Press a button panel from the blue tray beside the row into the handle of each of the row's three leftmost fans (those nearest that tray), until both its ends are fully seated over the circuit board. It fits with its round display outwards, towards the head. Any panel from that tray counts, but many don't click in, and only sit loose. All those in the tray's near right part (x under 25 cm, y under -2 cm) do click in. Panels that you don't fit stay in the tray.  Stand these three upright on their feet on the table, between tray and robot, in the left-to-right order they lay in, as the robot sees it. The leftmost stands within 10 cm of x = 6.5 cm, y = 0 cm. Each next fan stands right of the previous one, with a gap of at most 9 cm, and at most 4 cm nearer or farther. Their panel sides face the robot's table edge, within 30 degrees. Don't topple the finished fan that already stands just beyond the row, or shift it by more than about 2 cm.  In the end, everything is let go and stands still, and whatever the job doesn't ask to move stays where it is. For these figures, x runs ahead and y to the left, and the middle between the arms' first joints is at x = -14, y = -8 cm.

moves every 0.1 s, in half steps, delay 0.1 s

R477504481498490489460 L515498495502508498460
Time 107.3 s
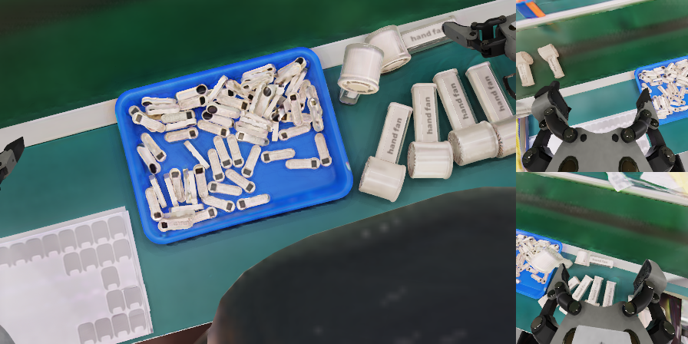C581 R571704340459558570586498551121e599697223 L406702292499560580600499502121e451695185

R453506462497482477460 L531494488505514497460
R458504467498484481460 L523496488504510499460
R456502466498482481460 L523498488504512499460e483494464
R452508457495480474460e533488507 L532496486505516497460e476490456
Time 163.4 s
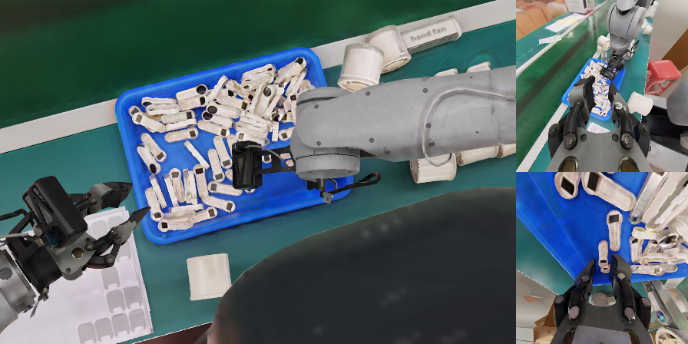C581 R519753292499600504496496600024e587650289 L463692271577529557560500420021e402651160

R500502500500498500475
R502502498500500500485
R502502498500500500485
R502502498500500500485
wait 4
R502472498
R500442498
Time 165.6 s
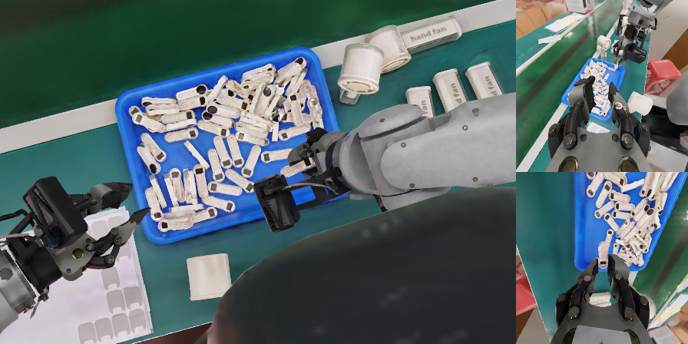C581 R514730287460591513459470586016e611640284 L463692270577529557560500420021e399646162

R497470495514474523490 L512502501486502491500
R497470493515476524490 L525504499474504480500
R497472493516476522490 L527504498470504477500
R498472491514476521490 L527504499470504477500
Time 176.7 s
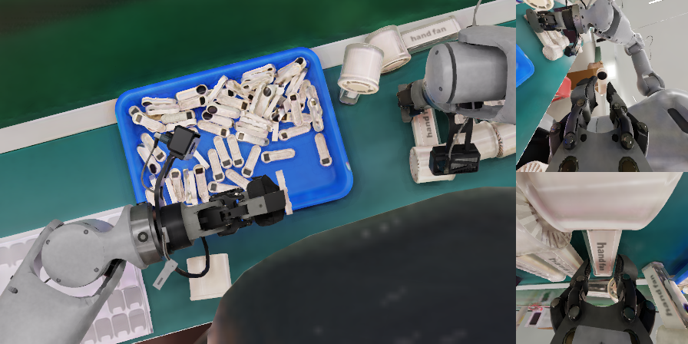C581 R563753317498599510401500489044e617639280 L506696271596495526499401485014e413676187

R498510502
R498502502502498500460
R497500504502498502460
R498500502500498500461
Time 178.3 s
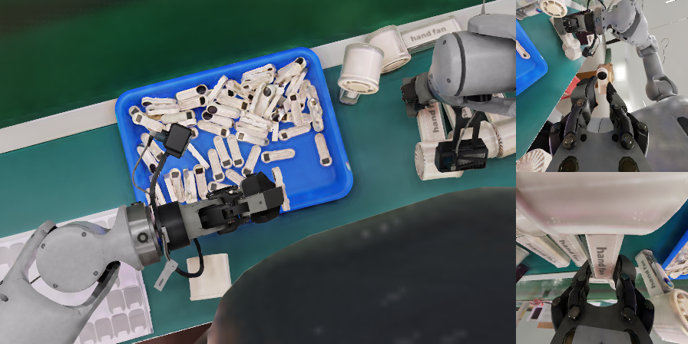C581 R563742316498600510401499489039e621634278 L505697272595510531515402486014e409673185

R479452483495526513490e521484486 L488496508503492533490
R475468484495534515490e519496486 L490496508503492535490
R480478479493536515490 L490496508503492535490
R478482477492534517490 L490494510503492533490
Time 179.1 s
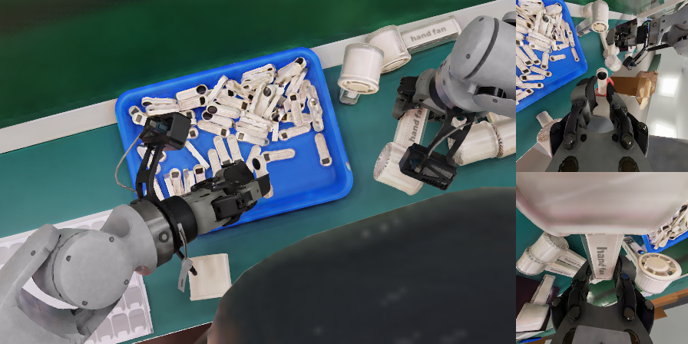C581 R554730308482598505409481537039e629635271 L499699277571555544564424491014e403665189

R478480477491536514490 L496494509503492533490
R479482475491536514490e513492486 L496494509503494533490
R478482477491534514490e511488488 L502494502503498517490
R482482480491534512490 L506494501
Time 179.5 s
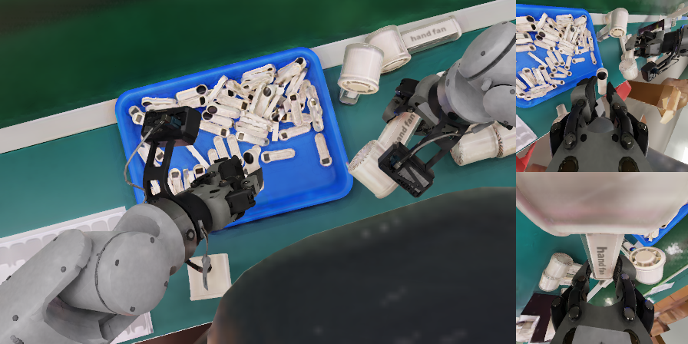C581 R549726303472596505425475561039e632635268 L497699279553569548581441495014e404666196

R477482481491534512490
R476484477489532512490
R476486477485532511490
R476488477485532511490
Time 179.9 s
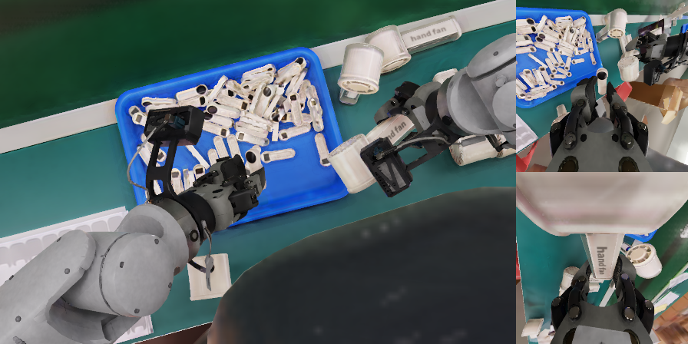C581 R545723299465594506445475580039e634634266 L497698279553569549581442494014e404666197

R474488478485532511490
R474490476483532511490
R474490480483532511490
R474490478481530510490
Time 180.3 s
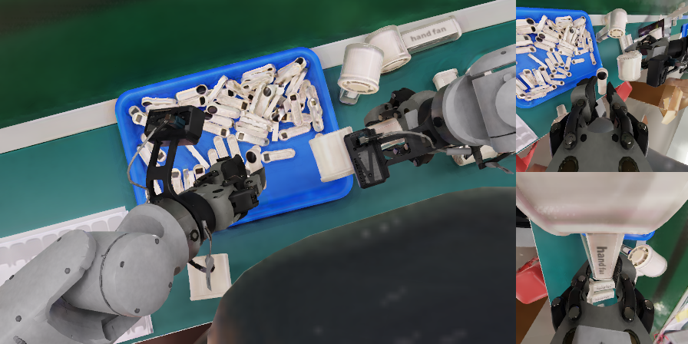C581 R539720296459591505469481593039e634635266 L498699279553569549581442494014e404666197

R472492478480528508490
R470494479480528508490
R468494479480528510490
R470494477478528510490
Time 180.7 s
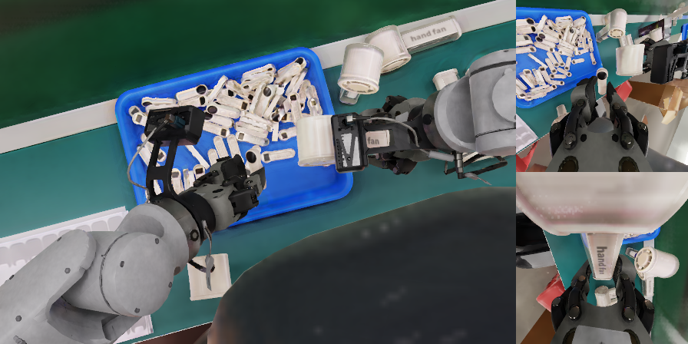C581 R534719292453588502493494600039e633636267 L497699279553569549581442494014e404666197

R468496479476528507490
R468496479476526507490
R467498481476526509490
R465500482474526509490
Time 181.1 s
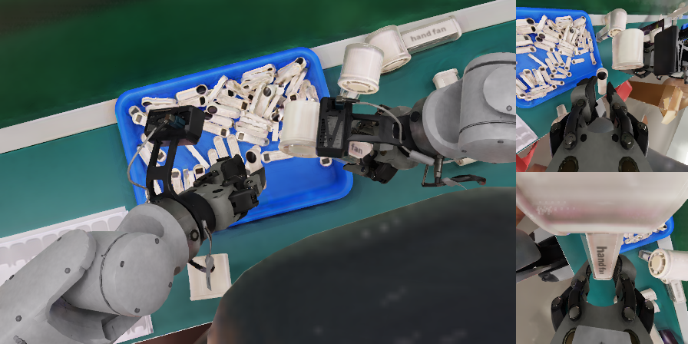C581 R527717288448585498514511598039e632637268 L497699279553569549581442494014e404666197

R465500482472526508490
R465500482472526508490e489524506
R465502482472526508490e491526504
R465502480471524510490
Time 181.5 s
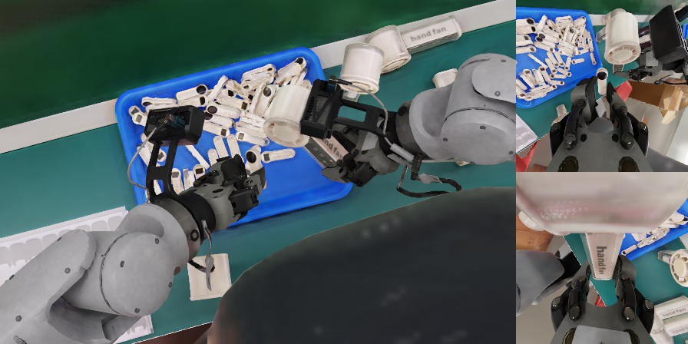C581 R521717285442581492533532589039e629640270 L497699279553569549581442494014e404666197

R465502482471524510490
R464502484472526508490
R465500482472526508490
R465500480472526508490
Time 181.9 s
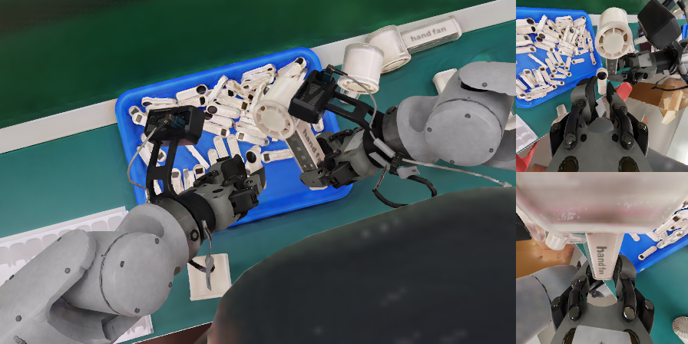C581 R514717282434575488546552572039e627644271 L497699279553569549581442494014e404666197

R465500480472524508490
R463500480472524508490
R471492482482514506490
R479486481493504503490
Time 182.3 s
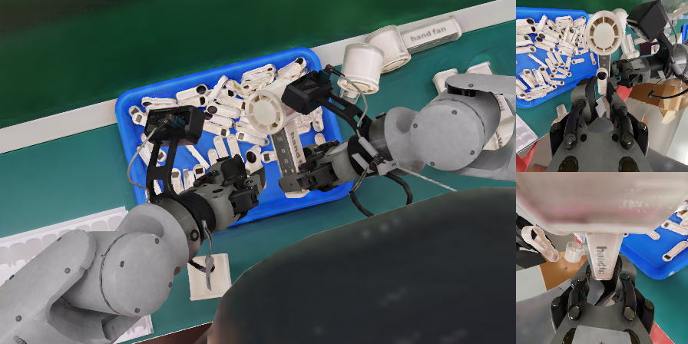C581 R507717279428568487554566552039e626647272 L497699279553569549581442494014e404666197

R483482484
R485482485
R486484489500500502490
R486486491e498510498
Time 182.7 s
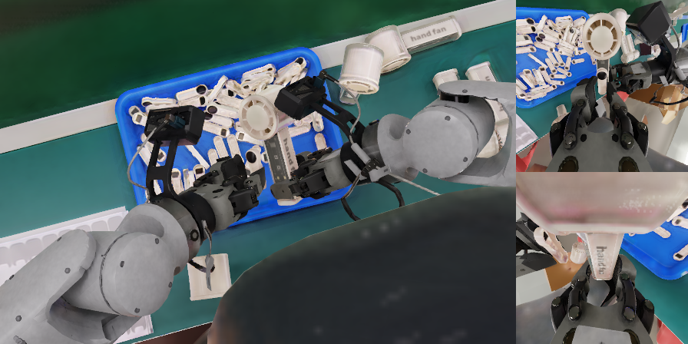C581 R504715277428568487555567550039e625648272 L497699279553569549581442494014e404666197

R486486491497500504490e498510498
R488488487
R492492488
R493494492
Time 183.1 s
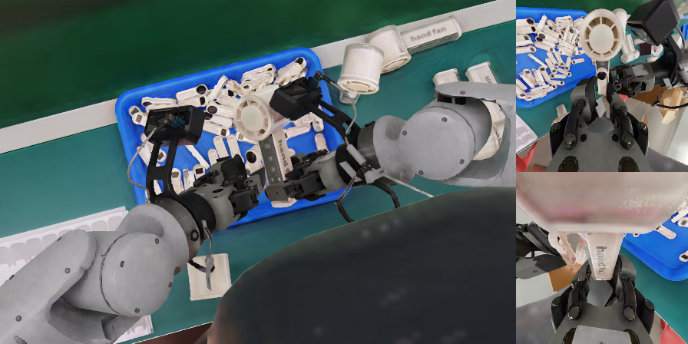C581 R503713276427567487554568549039e624649272 L497699279553569549581442494014e404666197

R495496495
R497496495
R496496497
R496496497
hold
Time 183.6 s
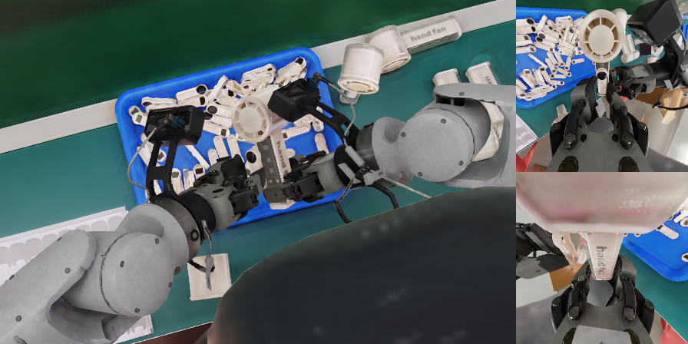C581 R502712275427567486554569549039e624649272 L497699279553569549581442494014e405666197

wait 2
L507506506
L510512510498498500490
L510514512
L506508509
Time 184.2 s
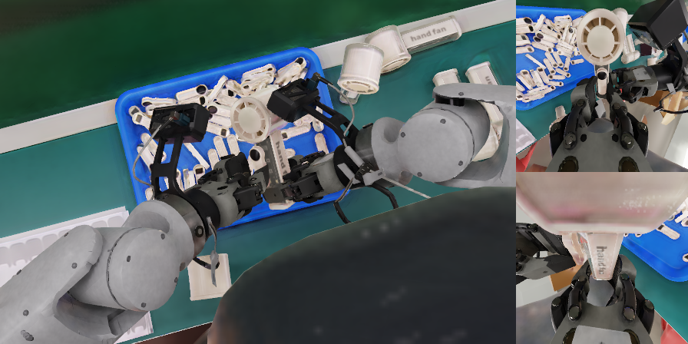C581 R502712275427567486554569549039e624649272 L499700280553570548581442495014e406668198

L505506505
L505508505
L505508507
L507508508
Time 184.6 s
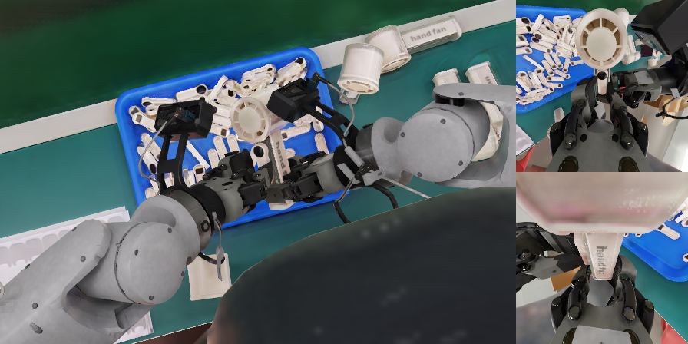C581 R502712275427567486554569549039e624649272 L500702281553570548581442496014e407669200

L507508506
L507508506
L504504503
R499498496
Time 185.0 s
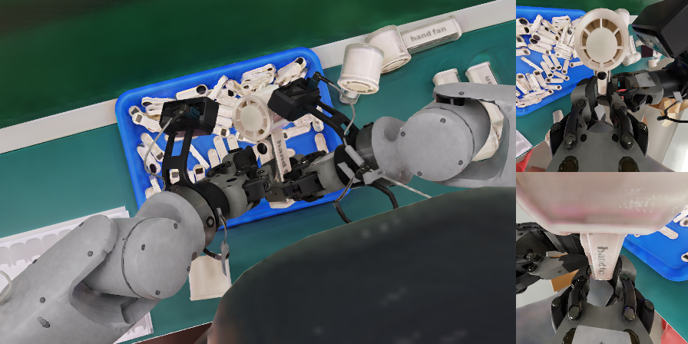C581 R502712276427567487554569548039e624649272 L501703282553570548581442496014e408670201

R499498496
R497498495
R497498495
R499498496
R499498496
R498498498
R498498498
R498498498
R498498498
R498498498
R498498498
R498498498 L498498498500500500514
R498498498 L495494495500500500509
L495494497500500500505
L498498500
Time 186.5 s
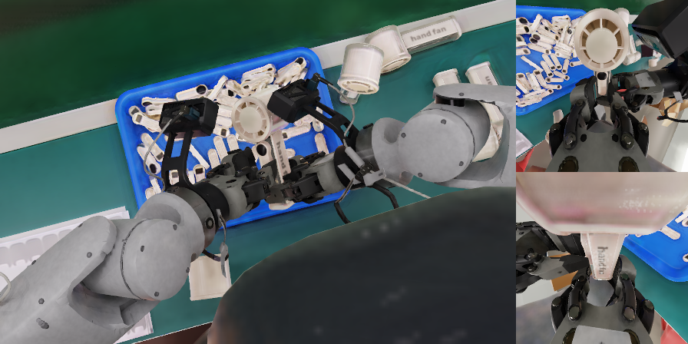C581 R502712275427567486553569549039e624649272 L501703282553570548581442496017e407669200

L482478486
L465458472
R503502505 L468462475
R501514496515496507490 L469476481512506502500
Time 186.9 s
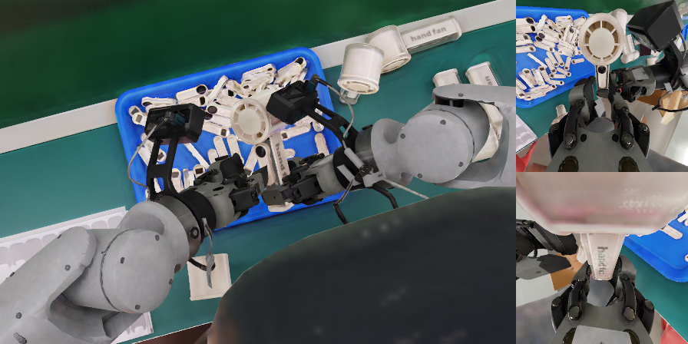C581 R502712274427566485553569549039e624650272 L497698279553570548581442495021e404665196

R499526487528490514490 L463480482520512504500
R504534472527486516490 L452490484525514507500
R503534474527484518490 L455496489529518508500
R503534476529486516490 L453504488529518508500
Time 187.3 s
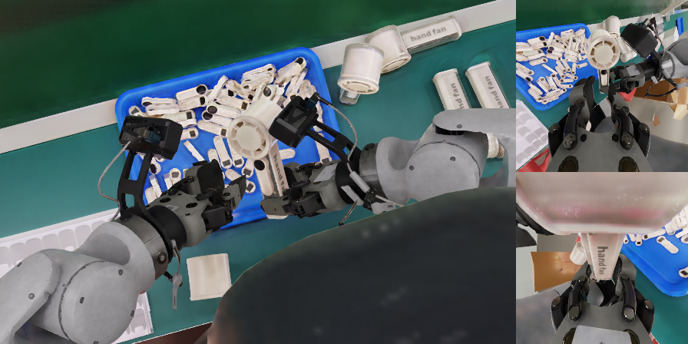C581 R500715272420560491540563566039e626651270 L490694276557562554581446477021e398656187

R505536478529486516490 L453504490529518508500
R503534474527486516490 L451506490529518510500
R505538478527486516490 L453504492529518508500
R503536476529486516490 L453506492529518508500
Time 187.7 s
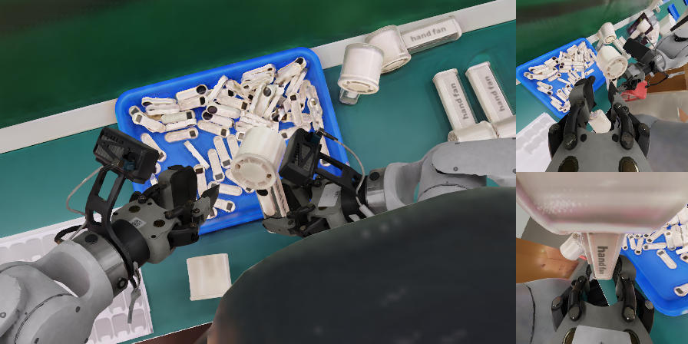C581 R500721268413550495524550583039e626654267 L482693274563552558578458453021e393642178

R503536476529486516490e497530483 L453506492529516510500
R502534472529484518490e495532485 L453506490529516510500
R501536476529486518490 L455504489529518508500
R501536476527486516490 L455506491529518508500
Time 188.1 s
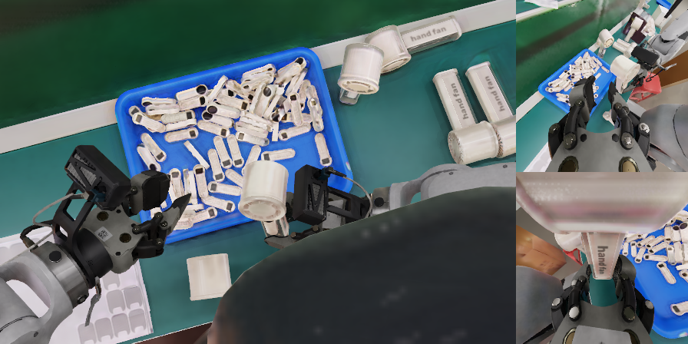C581 R500726264408538495508531595039e625659265 L474692273569541560572475435021e392632174

R499534473527484516490 L455506493529518508500
R499534475529484516490 L455504491529518508500
R499534475529486516490 L455504493529518508500
R497542475524488513490 L472504496515510505500
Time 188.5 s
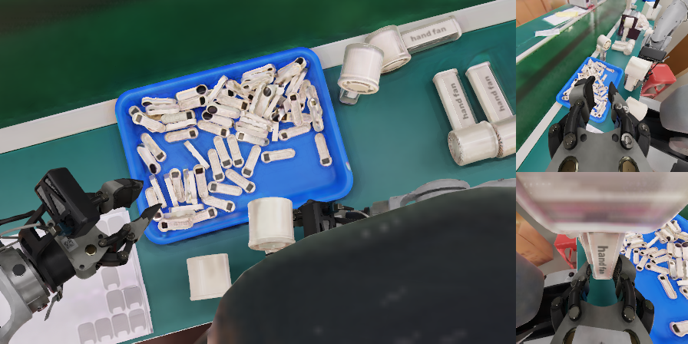C581 R499732259404527492494509599039e622664265 L465692271576531558562496421021e392628173

R494548472516490510490 L490504500
R495532483509496506490e484528488
R495528485e488524487
R492528488
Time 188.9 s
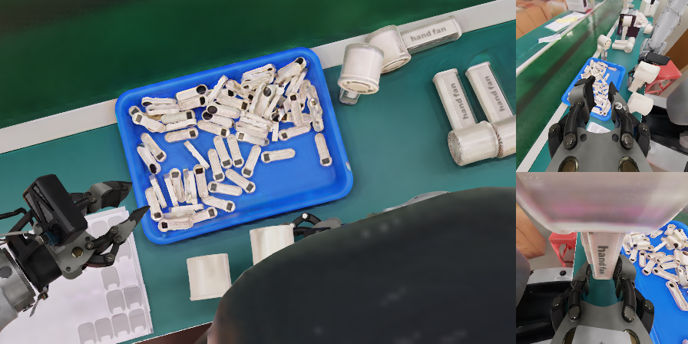C581 R498739255403522489488498599039e618670264 L463692271576530557560500420021e392628173

R493530486
R494524489
R496520489
R498514491
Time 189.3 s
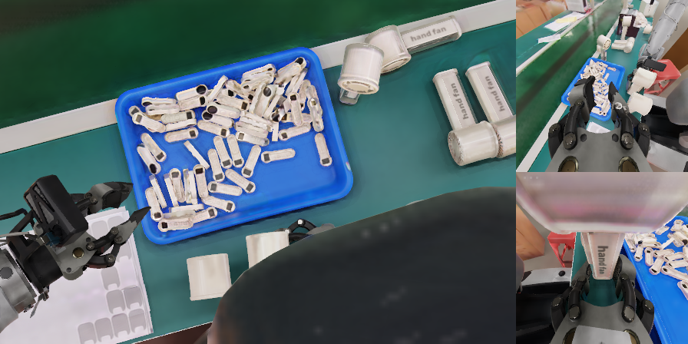C581 R497744254403521489489498599039e615674263 L463692270577530557560500420021e392628173

R499512494
R501514496
R500512498
R500512498
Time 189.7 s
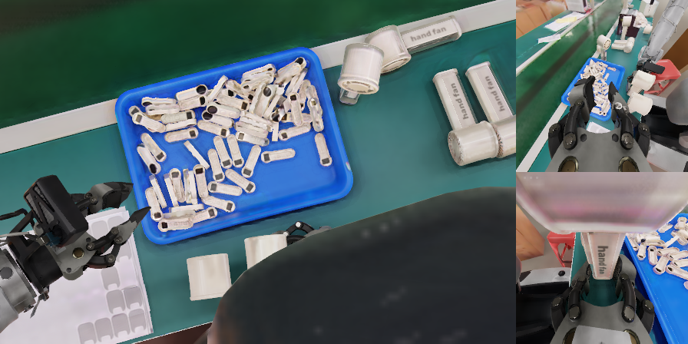C581 R496746253403521489489498599039e613675263 L463692270577530557560500420021e392628173

R501514496
R503512496
R503506496500498500514
hold
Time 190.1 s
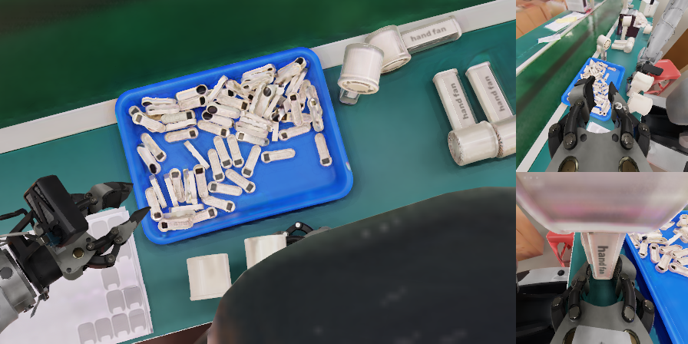C581 R496748253403521489489498599039e612676262 L463692270577530557560500420021e392628173

hold
R502502500500500500492
R502502500500500498490
R502502500500500498493
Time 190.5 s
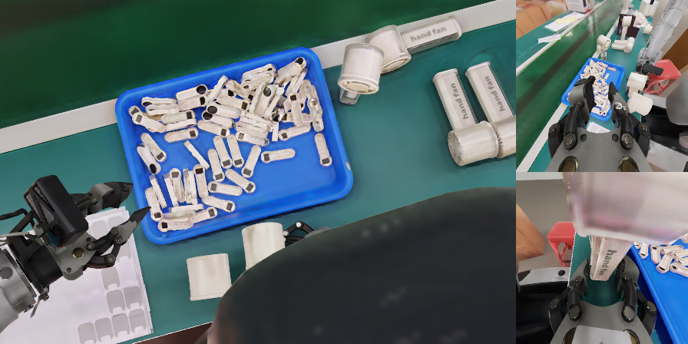C581 R496748253403521489488498599046e612676263 L463692270577530557560500420021e392628173

hold
hold
hold
hold
R500500500500500500516
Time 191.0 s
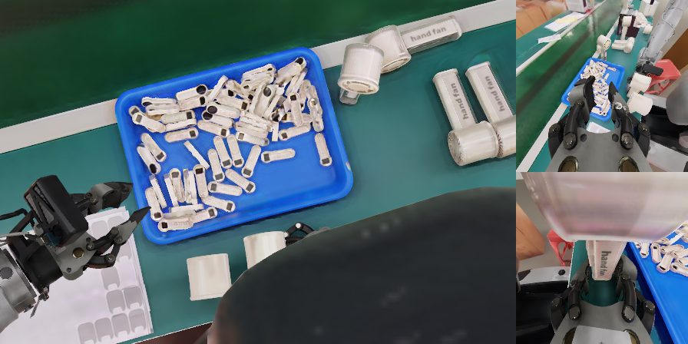C581 R497748253403522489488498599042e612676263 L463692271577530557560500420021e392628173

R500500500500500500516
R500500500500500500510
hold
hold
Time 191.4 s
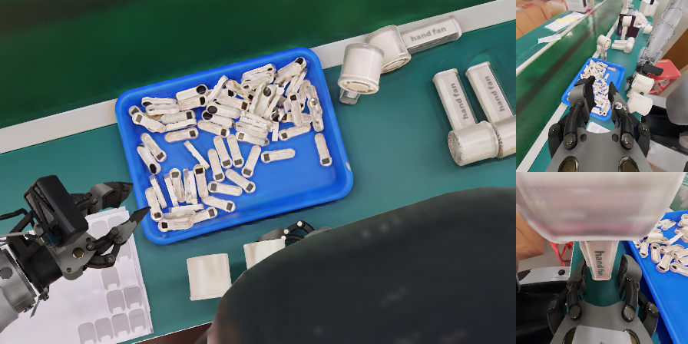C581 R497748253403522489488498599057e613676263 L463692271577530557560500420021e392628173

hold
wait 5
R528492504
R556484508
R573482511
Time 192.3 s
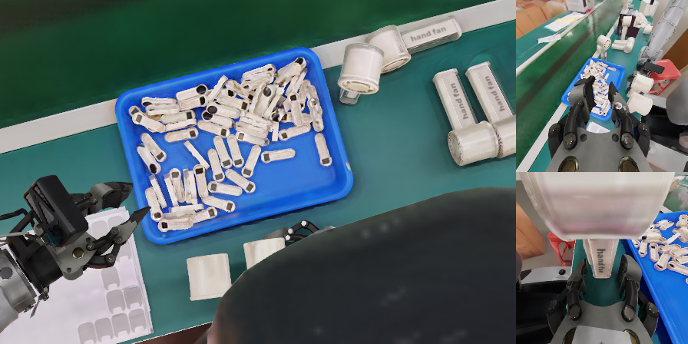C581 R500746253403521489488498599057e615674262 L463692271577530557560500420021e392628173

R547488508
R526492520503500484466
R519486528504500472466
R511478545507502467477
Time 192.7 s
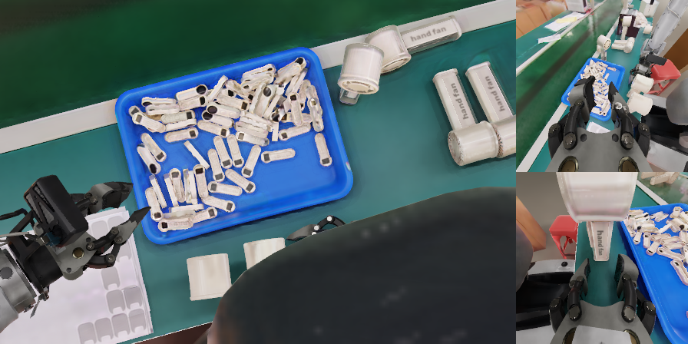C581 R509745256405530489488498599038e622667262 L463692271577530557560500420021e392628173

R502480549507500465494
R496476550507500465500
R496476550507500465500e504478511
R494476546507498465500e495486513
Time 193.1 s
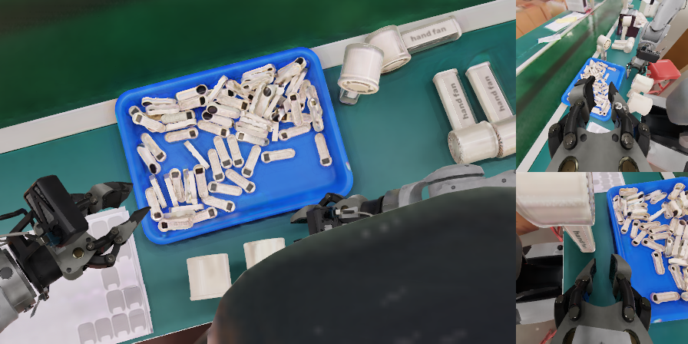C581 R511743265417556491487498599024e625659266 L463692271577530557560500420021e392628173

R494478548507500465500
R490478547507500465500
R488478547509498465500
R488476547509498465500
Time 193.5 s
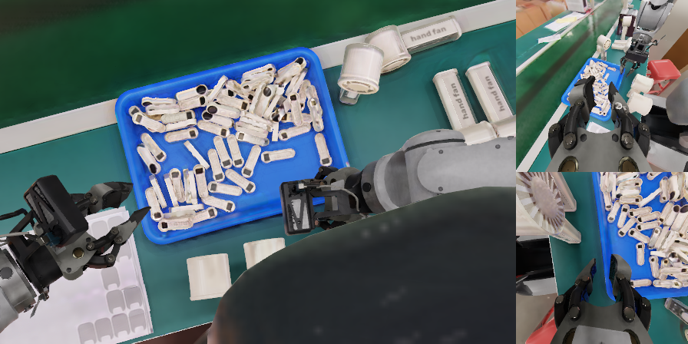C581 R512741274437577494487497599024e622657270 L463692271577530557560500420021e392628173

R489478545507498465500
R486478546508498463500
R488480549508498463500
R486480548509498465500e425498537
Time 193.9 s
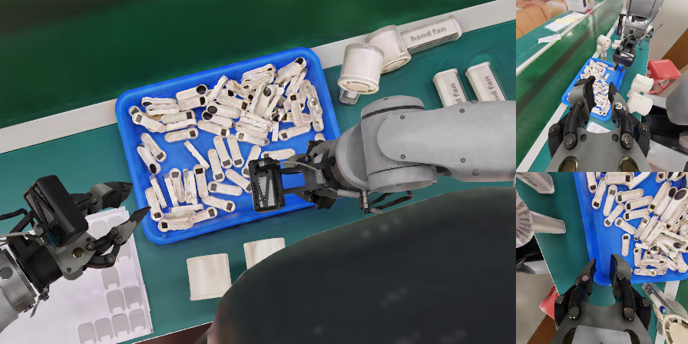C581 R512738283462593497486497599024e610655279 L463692271577530557560500420021e392628173

R488482549510498463500e422498533
R487488540505500466500
R486492536506500471500
R490506529505498478500
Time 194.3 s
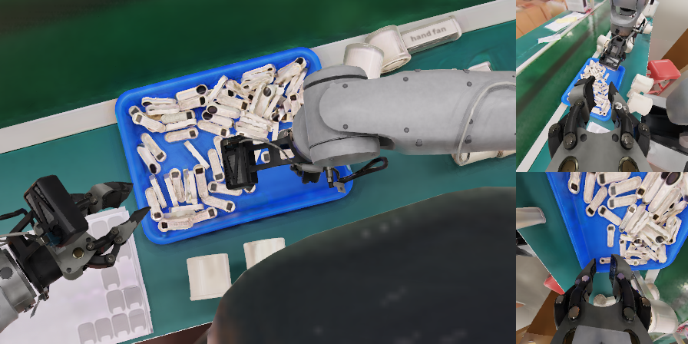C581 R512736292488599502485496599024e596654285 L463692271577530557560500420021e392628173

R492518519503498484500
R498530512502500488500e461486510
R497532504e472484508
R499526504
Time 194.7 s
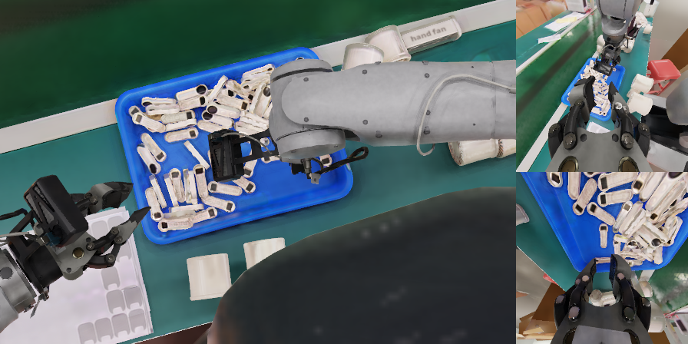C581 R511740296498600504484496599024e587653288 L463692271577530557560500420021e392628173

R500522502
R498520500
R501518496
R501518496e489494502
